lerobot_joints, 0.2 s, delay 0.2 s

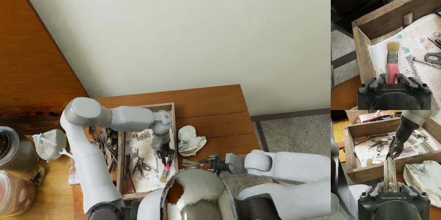R joints -90 -23 10 144 56 -6 -7, 211 -116 130, 19 64 -75, 96 -29 0, 32. L joints 152 67 -80 -101 1 -41 45, 244 27 22, -47 -10 -88, 29 92 -26, 25. Camera -1 56 1182, 44 -3 -90, -6 -100 0
{"right_j1.pos": -90.4, "right_j2.pos": -22.8, "right_j3.pos": 10.5, "right_j4.pos": 144.4, "right_j5.pos": 55.8, "right_j6.pos": -6.1, "right_j7.pos": -6.8, "right_grip.pos": 31, "left_j1.pos": 151.5, "left_j2.pos": 67.3, "left_j3.pos": -80.4, "left_j4.pos": -101.0, "left_j5.pos": 0.6, "left_j6.pos": -40.6, "left_j7.pos": 44.5, "left_grip.pos": 24}

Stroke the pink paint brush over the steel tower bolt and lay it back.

{"right_j1.pos": -90.4, "right_j2.pos": -22.8, "right_j3.pos": 10.5, "right_j4.pos": 144.4, "right_j5.pos": 55.8, "right_j6.pos": -6.1, "right_j7.pos": -6.8, "right_grip.pos": 0, "left_j1.pos": 151.3, "left_j2.pos": 67.1, "left_j3.pos": -80.3, "left_j4.pos": -101.1, "left_j5.pos": 0.6, "left_j6.pos": -40.8, "left_j7.pos": 44.5, "left_grip.pos": 0}
